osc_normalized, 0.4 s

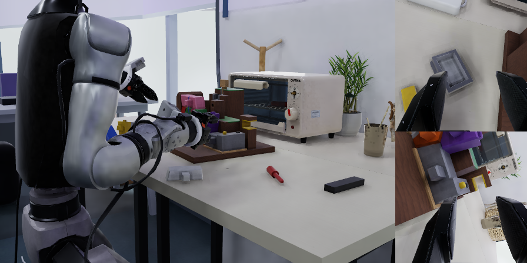R 286 -29 78, 91 41 -9, 23 -32 92, 37. L 307 302 109, 81 0 -58, 15 -96 22, 47. Camera -232 -733 236, 55 81 -19, 83 -56 0

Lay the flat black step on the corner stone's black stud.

[0.046, -0.342, -0.016, 0.245, 0.266, -0.246, 0.08, 0.000, 0.000, 0.000, 0.000, 0.000, 0.000, -0.15]
